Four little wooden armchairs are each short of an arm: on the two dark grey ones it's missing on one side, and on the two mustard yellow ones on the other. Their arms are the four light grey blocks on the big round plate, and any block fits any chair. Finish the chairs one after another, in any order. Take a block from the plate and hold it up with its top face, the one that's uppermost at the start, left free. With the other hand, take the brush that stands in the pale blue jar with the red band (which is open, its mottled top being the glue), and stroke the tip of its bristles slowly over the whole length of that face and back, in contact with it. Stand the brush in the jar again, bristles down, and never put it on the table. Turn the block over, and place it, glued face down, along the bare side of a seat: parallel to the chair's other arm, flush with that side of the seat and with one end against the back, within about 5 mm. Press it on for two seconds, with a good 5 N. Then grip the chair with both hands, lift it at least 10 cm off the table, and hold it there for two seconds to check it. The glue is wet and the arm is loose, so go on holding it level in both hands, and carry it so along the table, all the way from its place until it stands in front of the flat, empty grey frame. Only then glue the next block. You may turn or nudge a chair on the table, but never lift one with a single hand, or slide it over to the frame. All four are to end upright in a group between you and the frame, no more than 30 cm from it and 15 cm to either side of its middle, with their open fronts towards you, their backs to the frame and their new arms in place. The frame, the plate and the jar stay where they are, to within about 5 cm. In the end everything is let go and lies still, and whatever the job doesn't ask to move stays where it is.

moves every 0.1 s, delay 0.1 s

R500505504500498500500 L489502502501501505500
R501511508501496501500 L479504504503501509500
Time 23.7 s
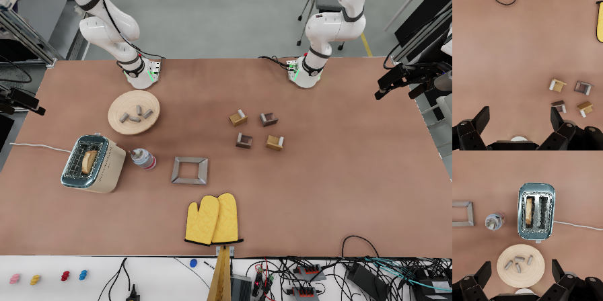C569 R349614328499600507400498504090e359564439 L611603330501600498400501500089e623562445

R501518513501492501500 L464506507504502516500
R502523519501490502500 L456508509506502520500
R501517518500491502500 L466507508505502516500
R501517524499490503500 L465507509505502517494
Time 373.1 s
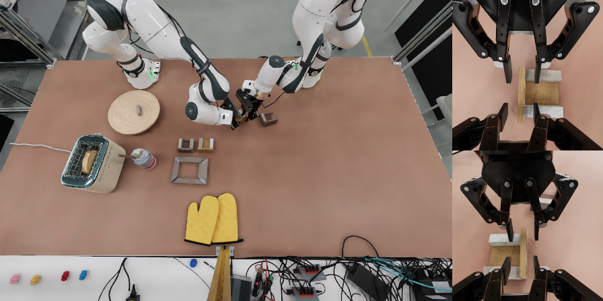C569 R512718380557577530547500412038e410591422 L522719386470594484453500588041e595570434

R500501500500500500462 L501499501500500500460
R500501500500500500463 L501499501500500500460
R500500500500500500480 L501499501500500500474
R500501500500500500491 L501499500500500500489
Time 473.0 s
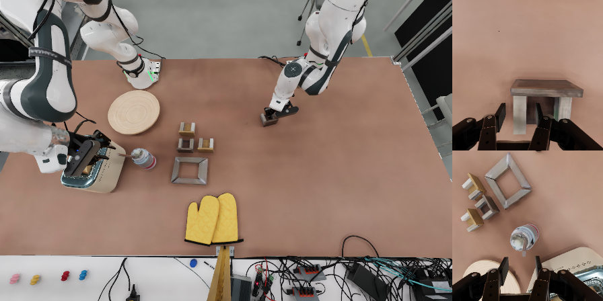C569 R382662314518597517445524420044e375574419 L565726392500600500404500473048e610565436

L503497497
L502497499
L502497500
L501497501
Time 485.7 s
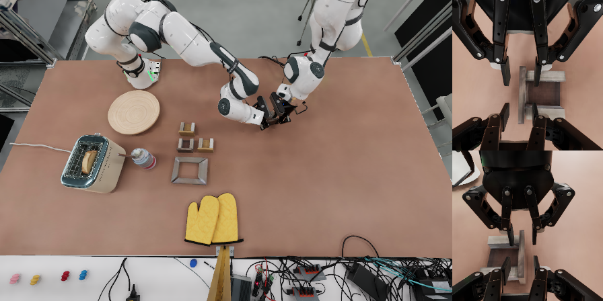C569 R556718378569570518526499403039e429615425 L566721381476597493473500596037e608564441

R497500501 L499496502
R497499501 L499496502
R497499501 L499496502
R497499501 L500497502
R497499501 L500498502
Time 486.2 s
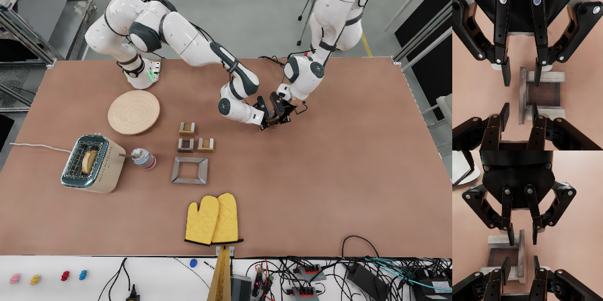C569 R555718378569571518526499404039e429615425 L565720381476597493473500596037e608564441

R497499501 L501499503
R497499501 L502500503
R497499501 L502500503
R497499501 L501500502
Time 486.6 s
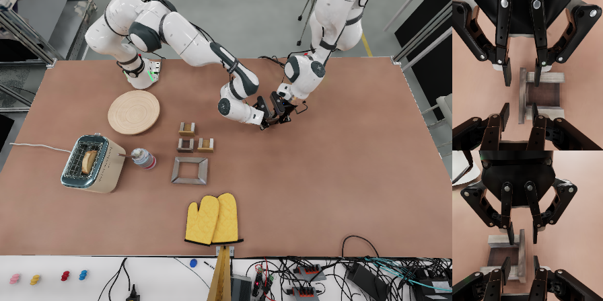C569 R555719378568571518526499404039e429614425 L565720381475597493473500596037e609564442

R498498501
R498497501
R499498501
R500498501500499500462 L500501500500501500462
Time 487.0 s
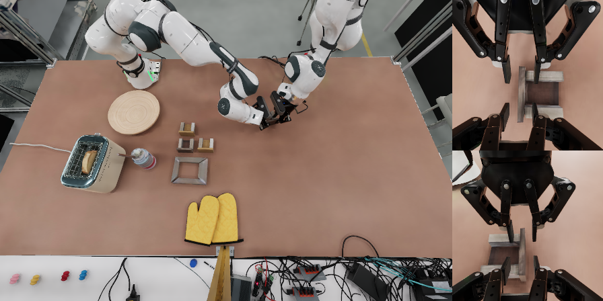C569 R555718378568571518526500403039e429614425 L566720382475597493473500596037e609564442

R500500500500499500462 L500501500500501500462
R500501500500499500463 L500501500500501500463
R500501500501499500480 L500501500501500500478
R500501501501499500491 L500501500500500500490
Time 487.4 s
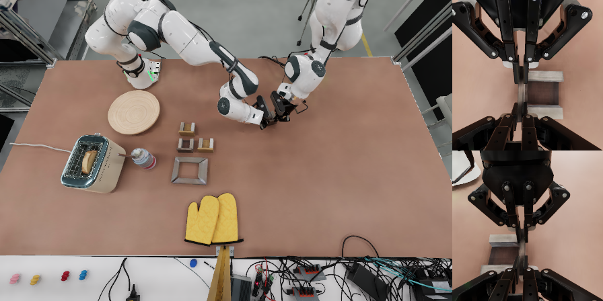C569 R555718378568571518526499404009e428613426 L566720382475597493473500596009e609564442

R500501501501499500491 L500501500500500500490
R501501500500500500491 L500501499500500500491
hold
hold
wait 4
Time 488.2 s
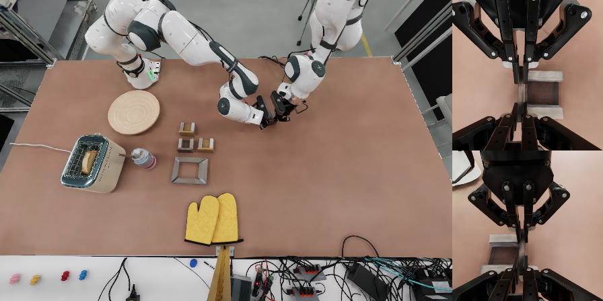C569 R554718378568571519527500404009e428613425 L566720382475597493473500596009e609564442

hold
hold
R501490500 L500490499
R501479500 L500479499
R501465500 L500465499
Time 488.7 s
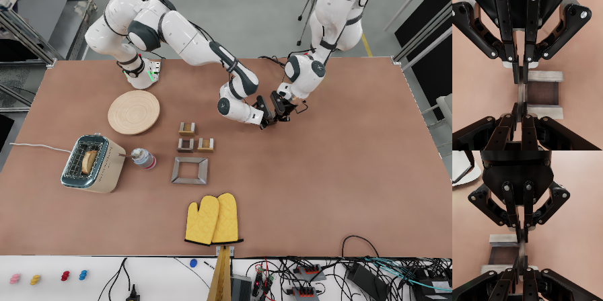C569 R554718378568571518527500404009e428613426 L565720382476597493474500597009e610564443

R501453502 L501452501
R502444505 L501444504
R501441507 L500440507
R500441509 L499441508
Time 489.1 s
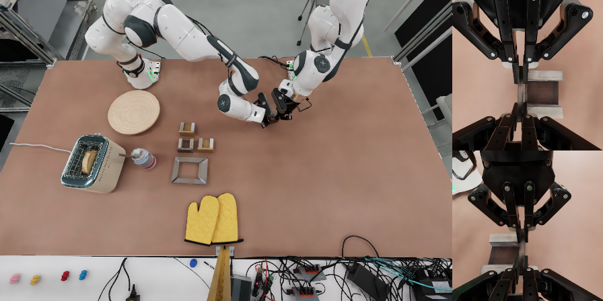C569 R555708376568571519527500404009e426609426 L566710380476597494474499597009e620562450

R500443509 L499443508
R500448508 L499448507
R500453507 L499452506
R500467506 L499467505
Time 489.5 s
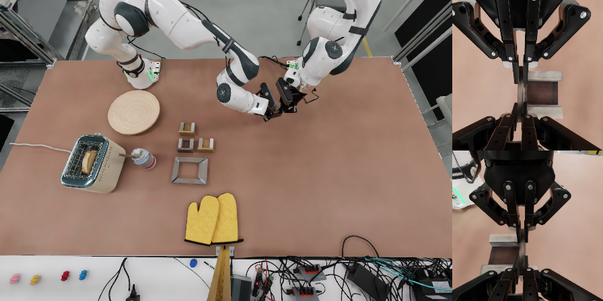C569 R555693377568571519527500404009e423601428 L566695381474596495474498596009e632561464

R500480505 L499479503
R500490504 L499489502
R501495503 L499495501499499497491
R501497503 L500496501499499497491
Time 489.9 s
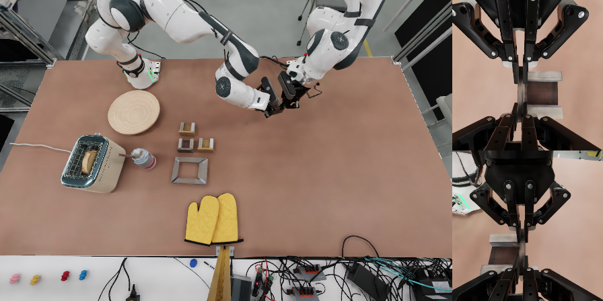C569 R554687378568571520528500404009e422598430 L566689382473596494474498597009e636562470

R501497503 L500496501499499497491
R501496502 L500496500
R501496501 L499496500
R501496501 L499496499
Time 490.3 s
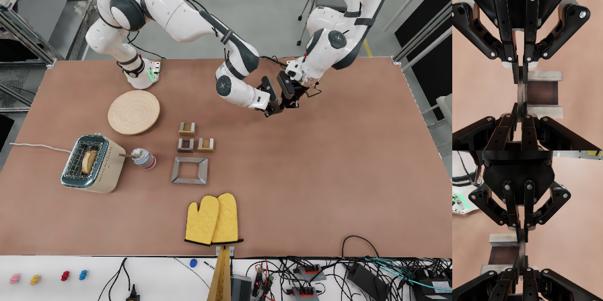C569 R555687378567571519527500404009e422598430 L566689382475597494474500597009e636562471

R501497500 L499497499
R501498500 L499498499
hold
hold
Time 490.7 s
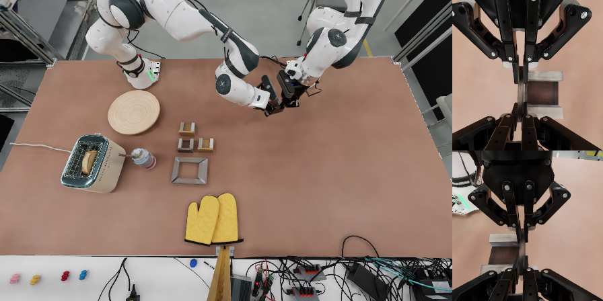C569 R554686378568571518527499404009e421597431 L566688382475597493474500596009e636563472

hold
hold
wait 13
R489500499 L488500496500501500491
R477500497500501500491 L476500494500502500491
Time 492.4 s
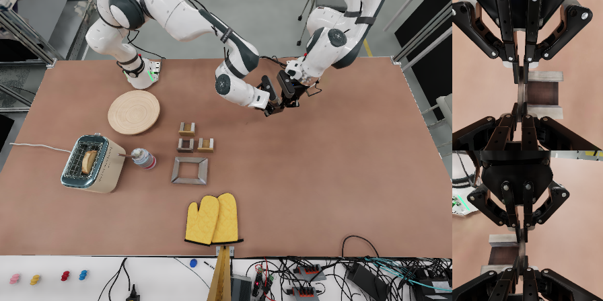C569 R554686378568571518526500403010e421596431 L566688382475597493473500596009e636563471

R462500495500502500491 L461500492500504500491
R450501493500503501491 L449501490500505500491
R455502495 L453503492500504500491
R451503495499502501491 L450504492500504500491
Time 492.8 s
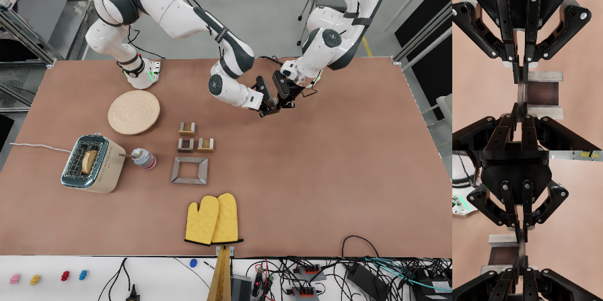C569 R548685377569570516523500403010e418592432 L559687380476597494476500597009e633562467

R450504495499502501491 L448505492501504501491
R459504497 L457505494501503501491
R455503496499502501491 L454505493501503502491
R452503496499502501491 L451505493501503502491
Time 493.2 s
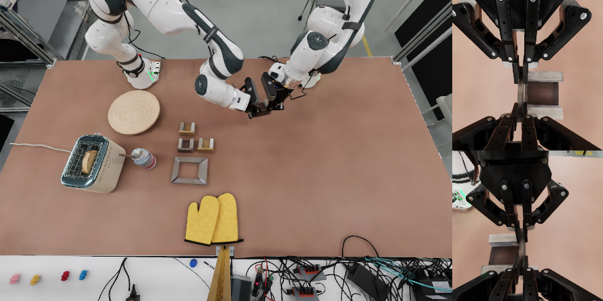C569 R536685375570570514519501402009e411585432 L547687378476597495480501598009e626561460

R459502497 L458505495500503502491
R455502497499501501491 L454505494501503502491
R452502496499502501491 L451505493501503502491
R460502497 L458505495501503502491
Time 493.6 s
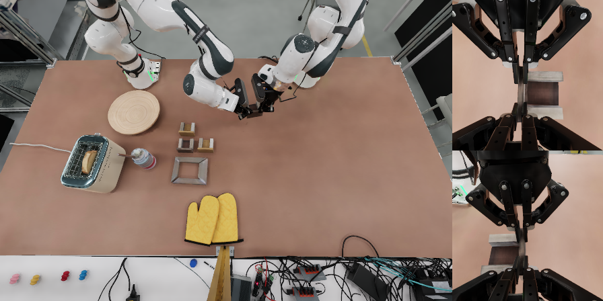C569 R525685373570570512515501401009e406580434 L537687376476597495483501599009e620561454

R456502496499501501491 L454505494501503502491
R453501496499501501491 L451505493501503502491
R460501497 L459504495
R456501497499501500491 L455504494501503501491
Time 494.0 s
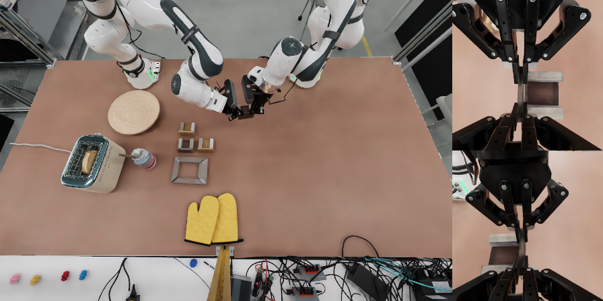C569 R514686371570571509512501401009e400576435 L526687374475597496487501599009e613562448

R453500496499502500491 L452504493501503501491
R461500497 L460504495501503500491
R458500496499502501491 L457504494501503500491
R455500496499502500491 L454504493501504500491
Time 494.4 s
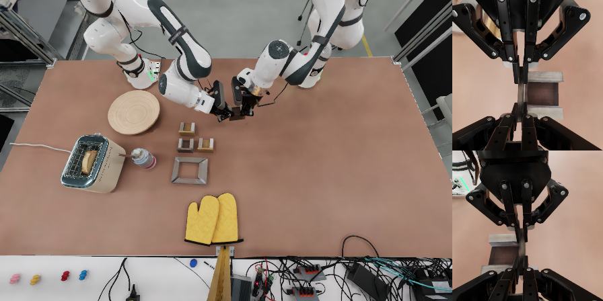C569 R503686370571571507509501400009e394572436 L515687372474597497490501599009e607564443

R463500497 L462504494501503499491
R459500496499501500491 L458504493501503499491
R455500495499501500491 L454504493501503499491
R462499496 L462504494501503499490
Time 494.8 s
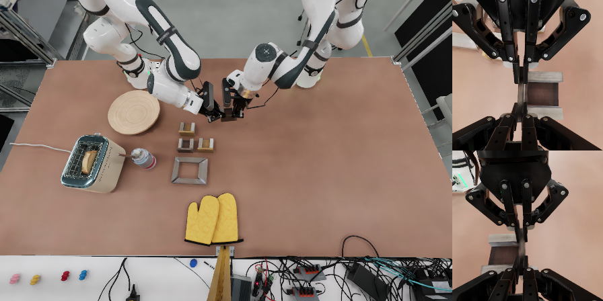C569 R493686368571571504505501400009e389570438 L504687370474597498493500600009e601567438

R458499496499501500491 L457504494501504500491
R455499496499501500491 L454504493501504499491
R463499498 L462504495500503499490
R459501497499501500491 L458506494500504499490
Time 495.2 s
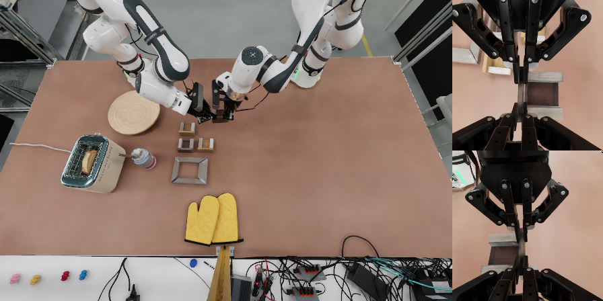C569 R482686367570571501501500400010e384567440 L493687368474597499496500600009e594571434

R456503497500501500491 L455508494501504499490
R465503498 L464508496501503499491
R465511498500500499491 L465517495501503499490
R468518498500500499491 L467524496501503499491
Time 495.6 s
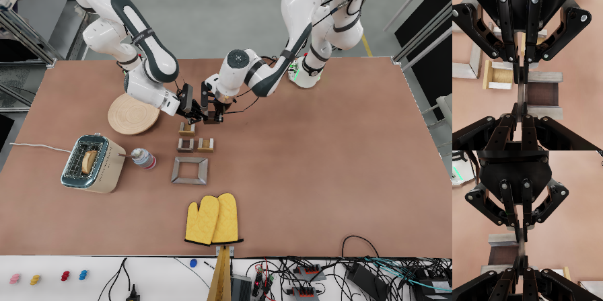C569 R471687365570571499498500400010e379566442 L483688366474597500499500600009e588575430

R476517499 L475523497
R483521500 L482527498
R490523499 L490529498
R496524499 L496530498
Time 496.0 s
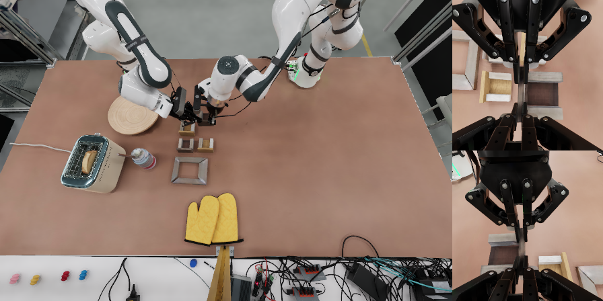C569 R464691365570571498496501400010e378565441 L476692366474597501501499600009e582580427

R499521498 L498528497
R500520497 L499527496
R500518496 L500525495
R501517496 L501523495
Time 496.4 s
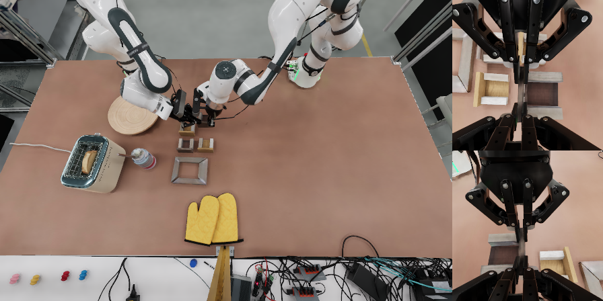C569 R463696366570571497496501400010e380566439 L474697366474597502502499600009e580582425

R502516496499497500491 L502522495
R502516495 L502522494
R503516495 L502522494
R503515495 L503522494
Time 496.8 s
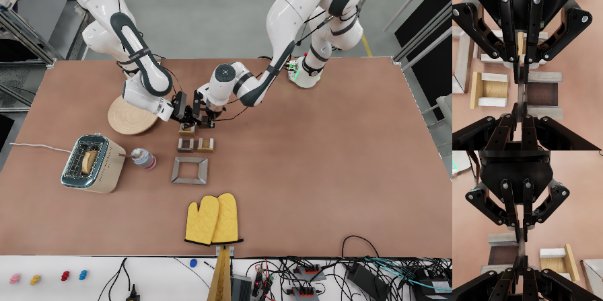C569 R463699366570571497496500400010e382567438 L474700366474597502502499600009e579583425

R503512496 L503519495
R503510496 L503516495
R503507496 L503514495
R503506496 L503512495
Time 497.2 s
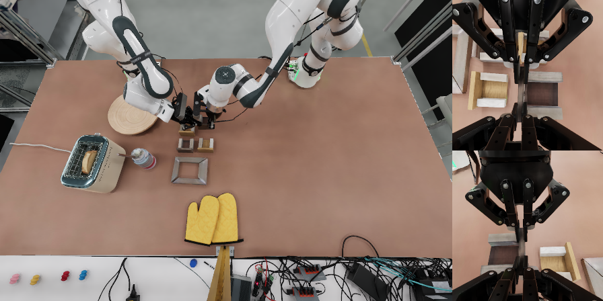C569 R463701366570571497496500400010e383568437 L474702366474597502501499600009e578584424

R503506496 L503512495
R503505496 L503512495
R503504497 L503510496
R504502497 L503508496
